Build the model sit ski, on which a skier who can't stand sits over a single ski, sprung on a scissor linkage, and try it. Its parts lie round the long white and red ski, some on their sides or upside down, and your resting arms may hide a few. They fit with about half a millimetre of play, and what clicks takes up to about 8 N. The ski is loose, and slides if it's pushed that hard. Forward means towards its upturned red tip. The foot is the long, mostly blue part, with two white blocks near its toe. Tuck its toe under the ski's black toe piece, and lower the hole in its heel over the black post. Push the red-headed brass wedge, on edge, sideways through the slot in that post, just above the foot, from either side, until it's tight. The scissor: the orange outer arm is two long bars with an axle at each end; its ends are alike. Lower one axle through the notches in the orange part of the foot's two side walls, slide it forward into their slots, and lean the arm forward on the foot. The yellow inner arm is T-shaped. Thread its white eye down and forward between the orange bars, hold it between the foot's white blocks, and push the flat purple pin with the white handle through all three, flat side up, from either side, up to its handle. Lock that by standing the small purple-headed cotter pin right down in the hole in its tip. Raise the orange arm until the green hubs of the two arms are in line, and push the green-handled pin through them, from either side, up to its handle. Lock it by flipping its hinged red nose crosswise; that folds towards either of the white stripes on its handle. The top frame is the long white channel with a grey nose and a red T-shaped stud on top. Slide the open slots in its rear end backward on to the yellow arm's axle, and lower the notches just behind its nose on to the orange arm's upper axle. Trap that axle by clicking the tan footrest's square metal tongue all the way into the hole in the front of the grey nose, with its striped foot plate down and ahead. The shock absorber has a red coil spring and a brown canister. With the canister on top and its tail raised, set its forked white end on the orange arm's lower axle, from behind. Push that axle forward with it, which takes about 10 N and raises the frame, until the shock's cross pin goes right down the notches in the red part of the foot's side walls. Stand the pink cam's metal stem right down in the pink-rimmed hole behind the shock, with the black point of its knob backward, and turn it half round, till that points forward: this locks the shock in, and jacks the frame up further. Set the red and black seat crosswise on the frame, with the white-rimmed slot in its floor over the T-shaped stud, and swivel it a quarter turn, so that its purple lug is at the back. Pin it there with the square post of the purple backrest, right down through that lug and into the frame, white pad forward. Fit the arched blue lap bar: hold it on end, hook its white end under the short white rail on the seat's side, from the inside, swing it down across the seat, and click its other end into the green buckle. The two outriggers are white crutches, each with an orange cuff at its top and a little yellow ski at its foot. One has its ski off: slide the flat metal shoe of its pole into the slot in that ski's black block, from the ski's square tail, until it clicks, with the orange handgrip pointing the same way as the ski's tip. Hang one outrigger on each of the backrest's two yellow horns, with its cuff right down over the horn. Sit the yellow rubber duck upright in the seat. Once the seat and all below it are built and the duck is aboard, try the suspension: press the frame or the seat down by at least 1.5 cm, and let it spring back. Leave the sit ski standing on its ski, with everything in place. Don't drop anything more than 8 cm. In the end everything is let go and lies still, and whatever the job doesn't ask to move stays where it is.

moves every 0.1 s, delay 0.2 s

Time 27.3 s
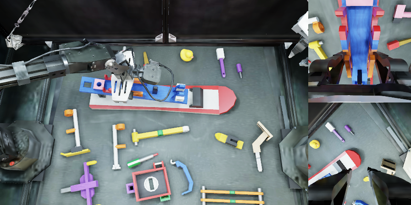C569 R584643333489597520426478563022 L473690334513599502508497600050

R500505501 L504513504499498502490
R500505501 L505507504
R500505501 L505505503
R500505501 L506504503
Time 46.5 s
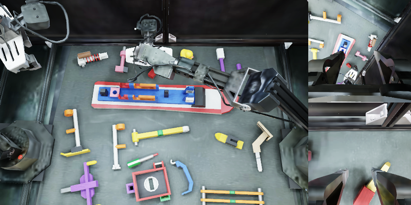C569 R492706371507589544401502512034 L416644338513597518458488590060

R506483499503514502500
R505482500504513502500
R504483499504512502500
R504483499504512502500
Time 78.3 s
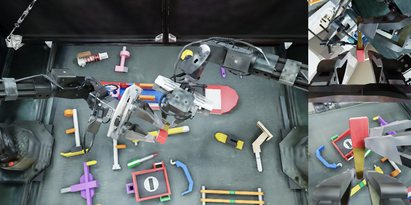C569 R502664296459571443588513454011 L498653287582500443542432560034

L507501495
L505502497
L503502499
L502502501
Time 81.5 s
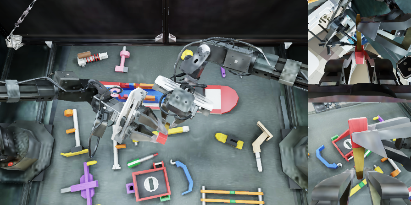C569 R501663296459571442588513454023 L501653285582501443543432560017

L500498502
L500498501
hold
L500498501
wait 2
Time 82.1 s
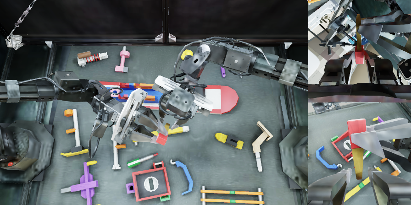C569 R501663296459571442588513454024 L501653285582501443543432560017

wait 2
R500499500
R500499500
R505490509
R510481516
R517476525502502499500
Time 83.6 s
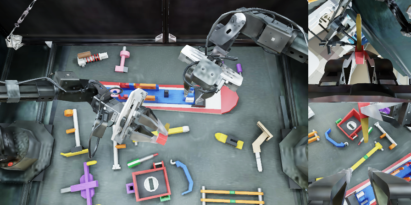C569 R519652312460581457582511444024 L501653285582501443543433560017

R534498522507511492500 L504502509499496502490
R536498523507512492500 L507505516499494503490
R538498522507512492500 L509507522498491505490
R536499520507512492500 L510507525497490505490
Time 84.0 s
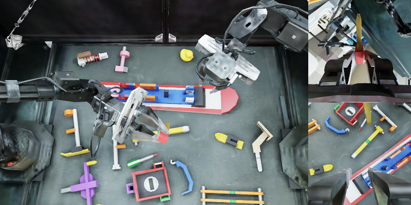C569 R529650318462587468576510435024 L502653286584502445542433562017

R537500520507512492500 L510510529496488507490
R539500519507513492500 L511512533495486508490
R536500518507512493500 L510513534495487508490
R538500517507513492500 L510514536495486508490
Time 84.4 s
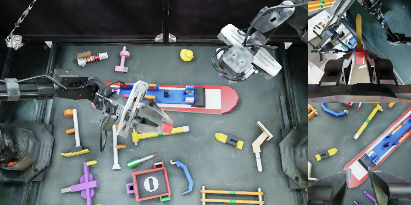C569 R542648325466592482566511426024 L505655295590505457537438569017

R539500516507514492500 L509515538495485508490
R536501514505513492500 L507515534495486508490
R537501513505513492500 L505516535494486508490
R539501513506514492500 L504517538493485508490
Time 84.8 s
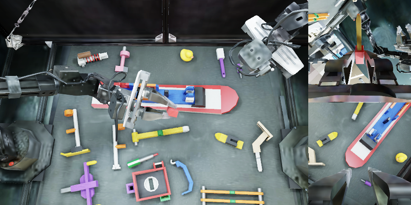C569 R555646329471596496555513417024 L508657306595511471530444577017

R535502512505512493500 L504516535494486508490
R536501511505513493500 L502516535494486508490
R539501510506514492500 L500517536493485508490
R536501508505513492500 L500515533493487507490
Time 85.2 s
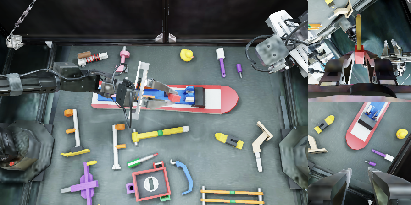C569 R567645332478597507543517411024 L509661316597517486521451585017

R535501507505513493500 L497516536493485507490
R537501507505514492500 L496519540492483508490
R528503506503510494500 L496516532493487506490
R516504505501506496500 L494516533493486506490
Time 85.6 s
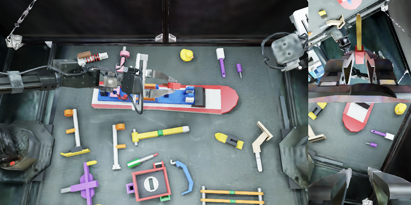C569 R580643334487597519529522407024 L509665327597524501509459591017

R506506504499502497500 L492518535492484508490
R502506504498501498500 L493516529493487506490
R501507504498501498500 L492515527494488506490
R501507503498501498500 L491516527493488506490
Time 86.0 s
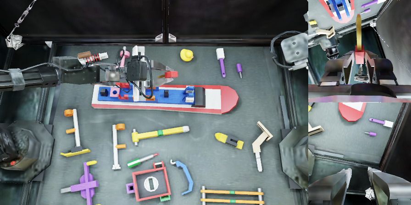C569 R584643334489597522526524406024 L507669337594531515496467594017

R501506504498501498500 L490516527493488506490
R501506504498501498500 L493511520496492504490
R500506504498501498500 L493511516496493503490
R500506504498501498500 L494511514496493503490
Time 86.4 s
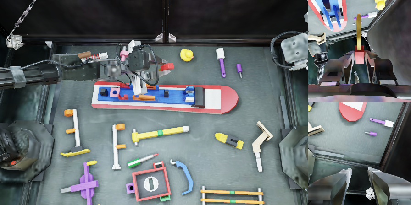C569 R584643334489597521526524406024 L504672345590537523486473595017

R501506504 L494510514496493503490
R501506504498500498500 L494510513497494503490
R500506504498500498500 L494509512497495503490
R501506504 L495508512497495503490
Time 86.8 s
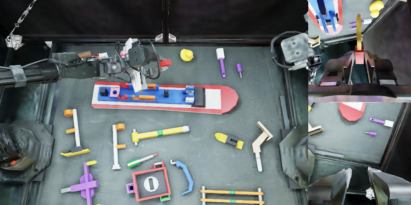C569 R584643334489597522525524406024 L503674348587540528480477595017

R500506504498500498500 L495508512498495503490
R500506504498500498500 L495508511498496503490
R501506504 L496508508498497502490
R501506504498501498500 L497506507
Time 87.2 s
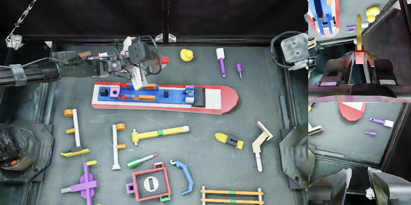C569 R584643334489597522525524406024 L501675351585543531476479595017

R500505504 L498505505
R500506504498500498500 L499505504
R500506504 L499506504
R500506504498500498500 L499505503
R500506504498500498500 L499504504
R501506504498500498500 L499504504
R501505503 L499506503
R501503503 L499505503
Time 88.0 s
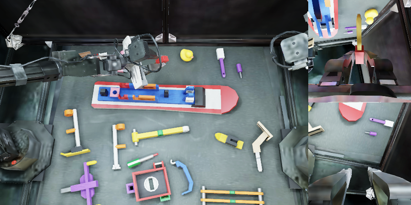C569 R584643334490597521525523406024 L501675351584543532474480595017

R501503502 L499504504
R500502502 L499505503
R500503502 L499505504
R500503502 L499504503
R500503502 L498505503
R500503502 L499504503
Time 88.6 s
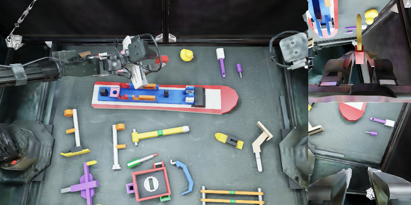C569 R584644334490597520525522406024 L501675351584544532474480595017

R500502502 L499504503
R501502501 L499504503
R500502502 L498505503
R500503502 L499504504
R500502502 L491511514497493504490
R500503502 L483518524492486506490
R500502502 L477521530490482507490
R500502502 L475522531489481508490
R501502501 L474522528488481507490
R500502501 L473521526489481507490
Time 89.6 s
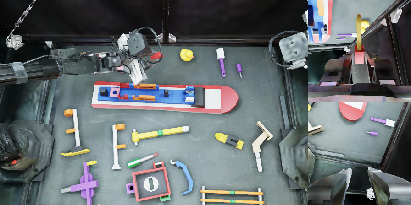C569 R584644334490597520525522406024 L495680359574553541458488590017

R500502502 L472522523489482507490
R500502502 L471521521489482507490
R500502502 L470521519488481507490
R500502502 L469522516487481507490
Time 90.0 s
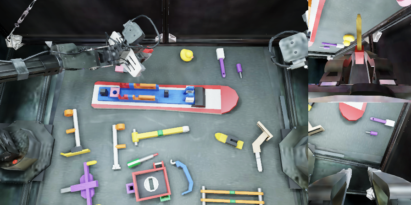C569 R584644334490597520525522406024 L486686366560563549440496580017

R501502502 L469521514487481507490
R501501501 L468521511487480507490
L468519509487480507490
L468519507487481507490
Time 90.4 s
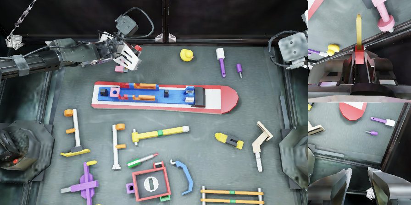C569 R584644335491598520526522406024 L476692371544575550423503563017

L468518505487482507490
L468517503487481507490
L468516500487481507490
L469515498487482507490
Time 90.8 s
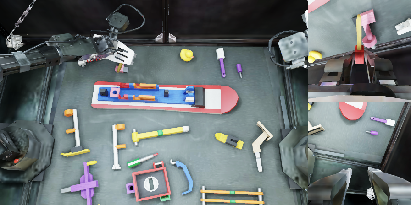C569 R584644335491598520526522406024 L466697372527585545410506543017

L469515495487482507490
L471513494487482506490
L480509497492488505490
L482508496493491505490
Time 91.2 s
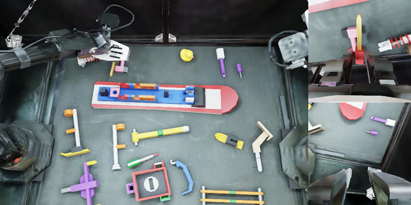C569 R584644335491598520526522406024 L457701369513593535402505521017

L484508493493492505490
L484508493493491504490
L488506496496494504490
L491506497498497503490
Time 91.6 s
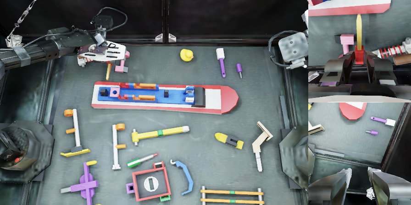C569 R584644335491598520526522406024 L453703366506596528401503510017

L493506495498498503490
L493506494498498502490
L493506494
L493508492499500503490
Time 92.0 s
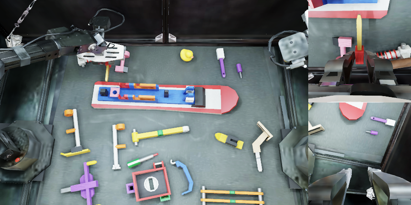C569 R584644335491598520526522406024 L452703366505596526400503506017

L493507492500501503490
L494506492500501503490
L495504492
L496502494
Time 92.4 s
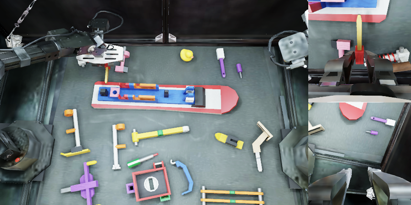C569 R584644335491598520526522406024 L451704364504597526400503504017

L496501496
L496501497
L496502496
L495501497
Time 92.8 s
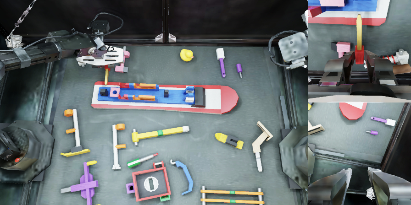C569 R584644335491598520526522406024 L451705363503597525400502504017

L495502496
L495501497
L496501497
L496501497
L496501497
L495501497
L495501497
L497501497
L497500498
L497501498
L497501498
L497501498
L497501498
L497501498
L498500499
L498501498
L497501498
L497501498
L497501498
L497501499
L497501499
L497501499
L497501499
L497501498
L498501498
L498500499
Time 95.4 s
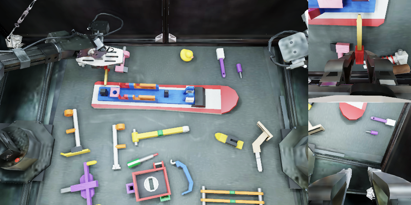C569 R584644335491598520526522406024 L450705363503597526400501505017

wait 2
L499500498
L499501497501500501490
L499501496
L499501494
L500501494
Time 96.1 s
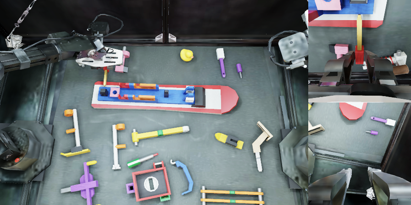C569 R584644335491598520526522406024 L450705362502596526400500505017

L500502494
L499502496
L499501498
hold
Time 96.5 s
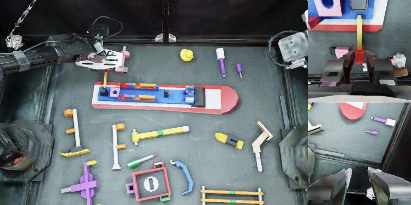C569 R584644335491598520526522406024 L450706360502596527400500505017

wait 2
L500500498
L499500497501500500490
L499500495
L500501495
L499501495
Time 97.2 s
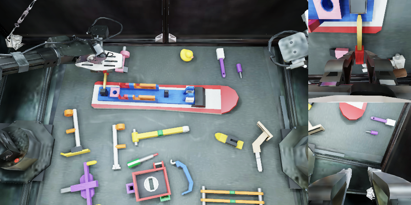C569 R584644335491598520526522406024 L449706360502596527400500505017

L500501495
L500500495
L499501494
L499501496
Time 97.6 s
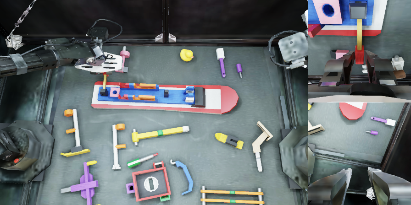C569 R584644335491598520526522406024 L449706358502596528400501505017

L499501498
hold
L499501499
L499501499
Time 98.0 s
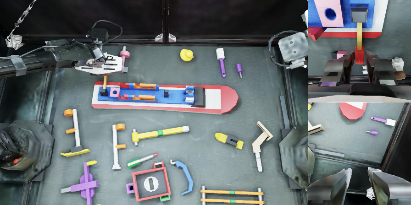C569 R584644335491598520526522406024 L450706357502596528400501505017

hold
L499501499
L499501499
L498501500
L498501500
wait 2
L499501497
L499502493
L499501490499501501490
L499501490
L499501490
L499501489
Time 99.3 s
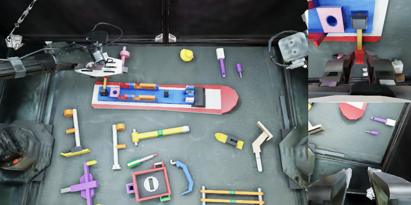C569 R584644335491598520526522406024 L450706354502596527400500506017

L499502490
L499502491
L499501492
L499501491
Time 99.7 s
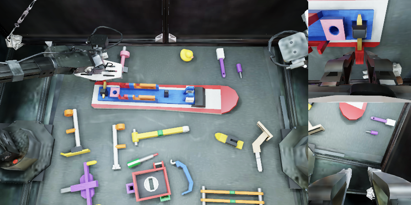C569 R584644335491598520526522406024 L449706351502596527400500506017

L499502491
L499502492
L499502494
L499502496
